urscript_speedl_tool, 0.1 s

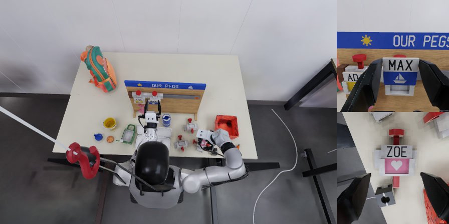R 219 998 320, -25 97 8, 31 0 95, 69. L -68 795 463, 3 -24 97, 100 0 -3, 47. Camera 1069, 1 89 46, 100 -1 0

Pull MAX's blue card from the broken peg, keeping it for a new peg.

speedl(in_tool([0.000, 0.000, 0.000, 0.00, 0.00, 0.00]), a=5) # right
rq_move(36) # right
speedl(in_tool([0.000, 0.000, 0.000, 0.00, 0.00, 0.00]), a=5) # left
rq_move(248) # left
